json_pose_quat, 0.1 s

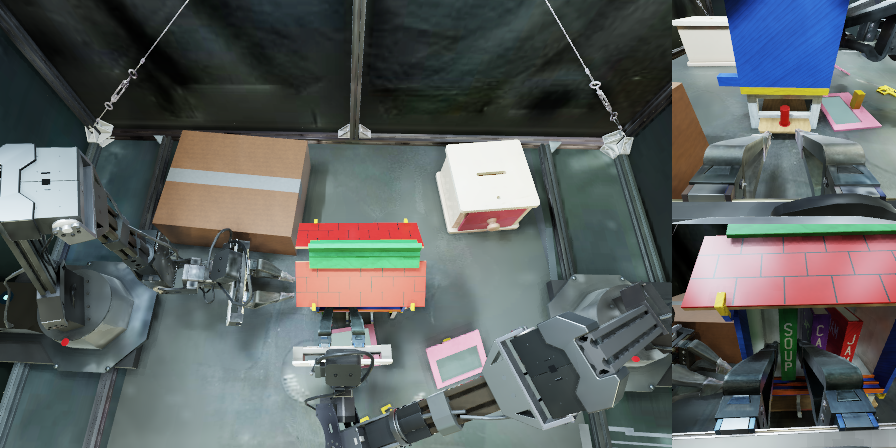R 21 14 126, 100 6 2, 6 -100 0, 16. L 58 115 44, 3 -96 -29, -100 -4 2, 22. Camera -154 8 792, 42 3 -91, 3 -100 -1
{"right": {"position": [0.021, 0.014, 0.126], "rotation": [0.018, -0.699, -0.021, -0.714], "gripper": 0.016}, "left": {"position": [0.058, 0.115, 0.044], "rotation": [0.418, 0.582, -0.555, 0.423], "gripper": 0.022}}

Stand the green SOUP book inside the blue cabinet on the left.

{"right": {"position": [0.027, 0.016, 0.127], "rotation": [0.017, -0.699, -0.019, -0.714], "gripper": 0.000}, "left": {"rotation": [0.418, 0.582, -0.554, 0.423], "gripper": 0.023}}
